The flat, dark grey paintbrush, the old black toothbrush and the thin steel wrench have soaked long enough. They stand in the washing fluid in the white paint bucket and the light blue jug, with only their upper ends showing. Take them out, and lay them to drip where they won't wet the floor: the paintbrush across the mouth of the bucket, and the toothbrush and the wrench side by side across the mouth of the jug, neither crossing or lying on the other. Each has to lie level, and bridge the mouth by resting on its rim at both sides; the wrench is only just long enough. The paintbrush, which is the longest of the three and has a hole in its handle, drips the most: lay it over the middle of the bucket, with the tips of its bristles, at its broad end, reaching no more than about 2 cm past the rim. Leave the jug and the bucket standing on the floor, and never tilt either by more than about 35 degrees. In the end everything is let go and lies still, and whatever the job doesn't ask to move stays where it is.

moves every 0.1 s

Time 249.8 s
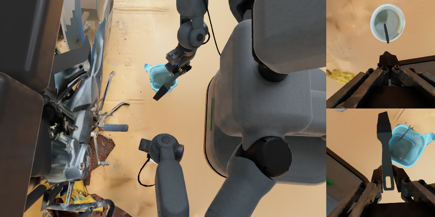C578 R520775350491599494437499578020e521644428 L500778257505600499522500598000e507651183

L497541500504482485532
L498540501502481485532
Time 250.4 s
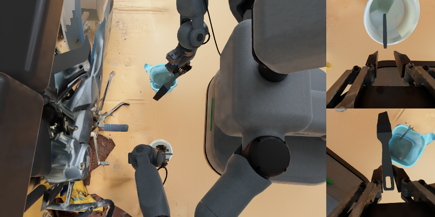C578 R520775349491599494437499578020e521644428 L502796258526596508494494600031e500661189

hold
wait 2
L501508501
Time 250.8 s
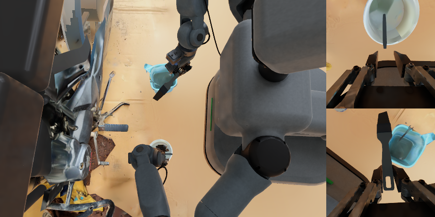C578 R520775349491599494437499578020e521644428 L502797258526596508494493600031e500661189

L503516502500500499500
L505520501
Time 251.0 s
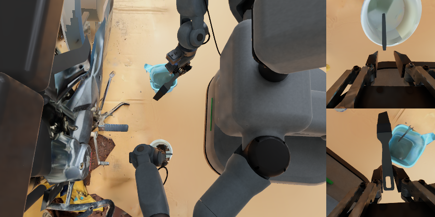C578 R520775349491599494437499578020e521644428 L503800259527596508495493600031e498663190

L505520500
L505519500
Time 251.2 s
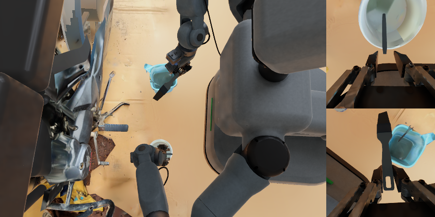C578 R520775349491599494437499578020e521644428 L504804259527596508494493600031e497665192

L506517500
L504512499
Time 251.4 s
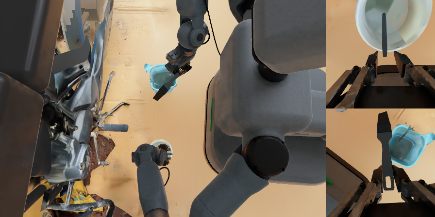C578 R520775349491599494437499578020e521644428 L505807259527596508494493600031e496667193

L503508499
L501505499500500499469e494498506
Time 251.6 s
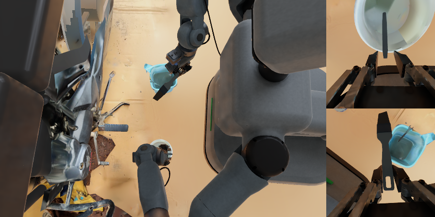C578 R520775349491599494437499578020e521644428 L505808259527596508494493600026e496668193

L501503499500500499469e494497506
L499501498499500500480
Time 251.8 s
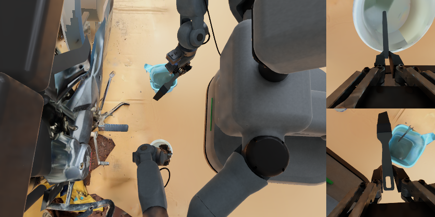C578 R520775349491599494437499578020e521644428 L505809259528596508494493600009e495667194

L499500499500500500492
L499500499500500500492
L499500499500500500492
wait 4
R496504490498495502490 L504486498500501501492
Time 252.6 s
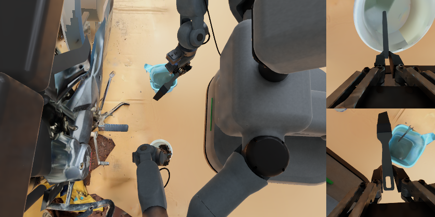C578 R520776349491599494436499577020e521644428 L505808259528596508495493600009e495666194

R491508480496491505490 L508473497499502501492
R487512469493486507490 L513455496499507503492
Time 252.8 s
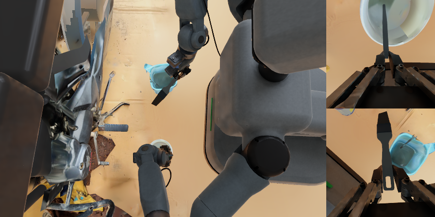C578 R517777344487598489430499571020e517646426 L506801257526596506497495600009e498662191

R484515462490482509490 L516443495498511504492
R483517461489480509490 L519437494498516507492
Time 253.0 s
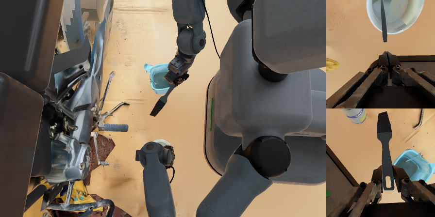C578 R513780335482596478420499560020e513649423 L509789255523597501506498600001e502656187

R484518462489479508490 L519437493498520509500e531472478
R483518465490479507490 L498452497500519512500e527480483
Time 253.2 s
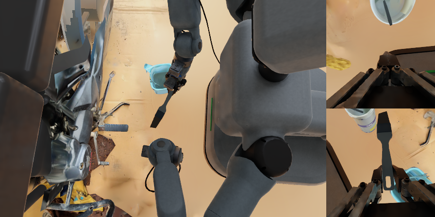C578 R510783327480592466412498547020e509652420 L510778253515599497520500598000e508650183

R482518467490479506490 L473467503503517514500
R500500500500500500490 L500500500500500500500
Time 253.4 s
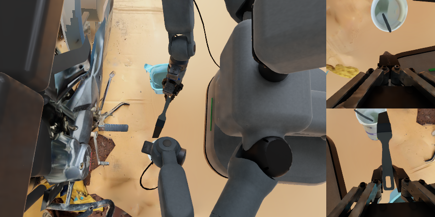C578 R507786323481590460408497539020e506654417 L506773253509600497527500596000e511648181

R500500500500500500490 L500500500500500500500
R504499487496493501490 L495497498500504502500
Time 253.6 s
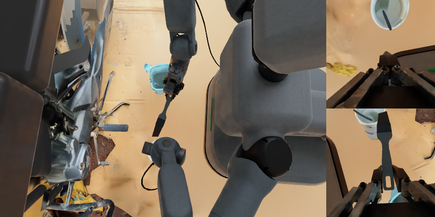C578 R508785321481589459407498537020e506653418 L506774253509600497528501596000e511648181

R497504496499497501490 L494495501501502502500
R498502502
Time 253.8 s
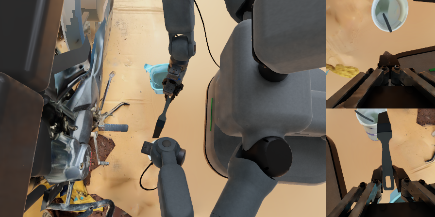C578 R508785321482589458407498536020e506654417 L506773253508600497529501596000e512648181

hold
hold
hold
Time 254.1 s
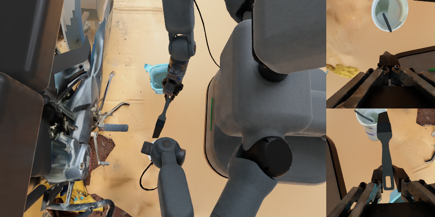C578 R507786321481589458407497536020e506654417 L506773253508600497529500596000e512648181

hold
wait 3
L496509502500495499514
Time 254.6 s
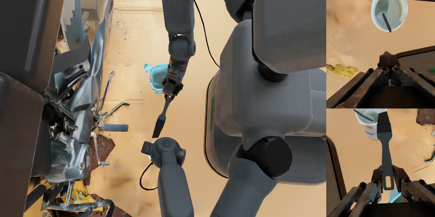C578 R507786321481589458407497536020e506654417 L506773253508600498528500596001e511648181

L493519504501490497508
L490529503501486494511
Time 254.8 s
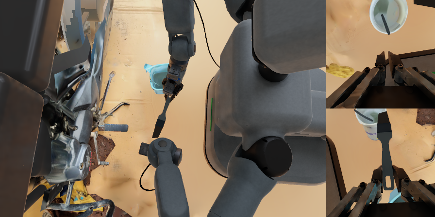C578 R507786321481589458407497536020e506654417 L504778255511599500520498598008e509650182

L487535502502483493506
L484537501502482494512
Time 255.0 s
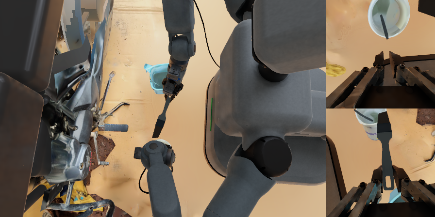C578 R507786321481589458407497536020e506654417 L502785256516599504508495600013e506653184

L485537501501482494510
L486536502501482494507
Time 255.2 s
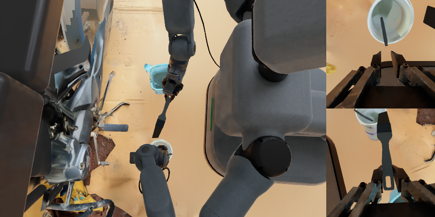C578 R507786321482589458407497536020e506654417 L500792257520598508495493600020e503657186

L486536501501482494500
L488529500500486495500
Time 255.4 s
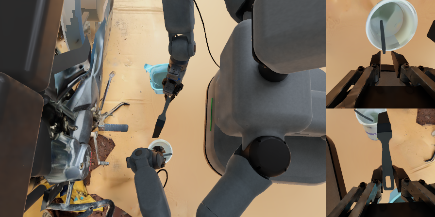C578 R507786321482589458407497536020e506654417 L498798257523597511483493598022e501661188

L490523499500490496500e497520503
L494512500500495498500e501513499
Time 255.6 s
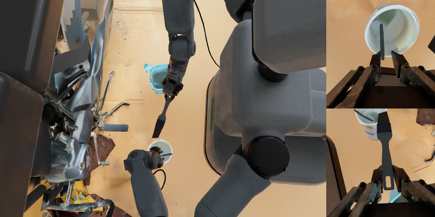C578 R507786321482589458407497536020e506654417 L496802257524596513478493597022e500664189

L499505498
hold
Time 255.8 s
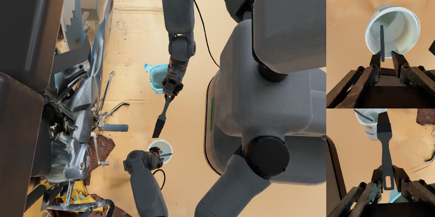C578 R507786321482589458407497536020e506654417 L496802257524596513477493597022e500665188

L501501498
L501501498
L501501499
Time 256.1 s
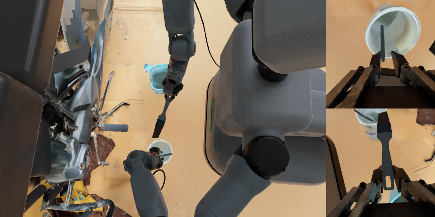C578 R507786321482589458407497536020e506654417 L496802257525596513477493597022e500665188

hold
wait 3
L503510500
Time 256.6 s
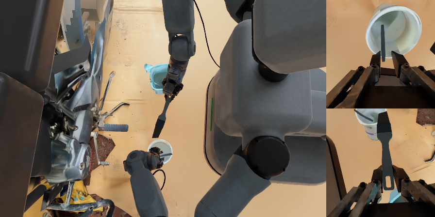C578 R507786321481589458407497536020e506654417 L496803257525596513477493597022e500665189

L505520501
L507525501
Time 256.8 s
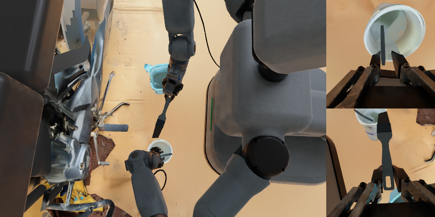C578 R507786321481589458407497536020e506654417 L497807258525596513477493597022e499668190

L508526500
L508524500
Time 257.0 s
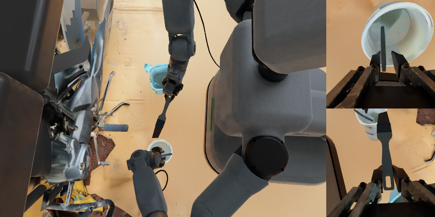C578 R507786321481589458407497536020e506654417 L498811258524596513477493597022e498670191

L508522500
L505516500
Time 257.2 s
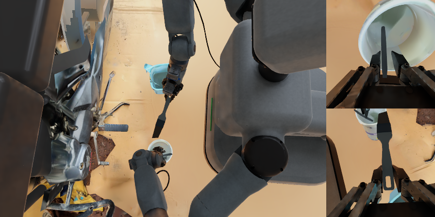C578 R507786321481589458407497536020e506654417 L500816259525596513477493597022e497673193

L504511499
L501506499500500500478e494498507
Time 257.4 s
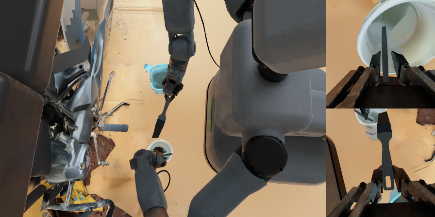C578 R507786321481589458407497536020e506654417 L500818259525596513477493597017e496674194

L501503499500500500478e493495506
L499500498499500501488
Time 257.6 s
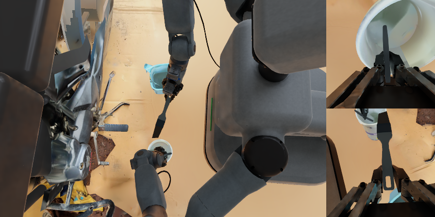C578 R507786321481589458407497536020e506654417 L501818259525596513477493597011e495673195

L498500499500500501490
L499500499500500500490
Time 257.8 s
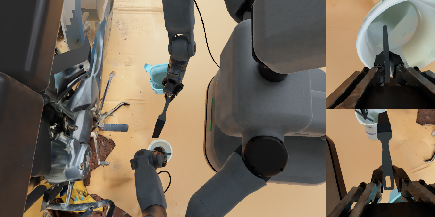C578 R507786321481589458407497536020e506654417 L500818259525596513476493597011e495673195

L500499499500500500490
hold
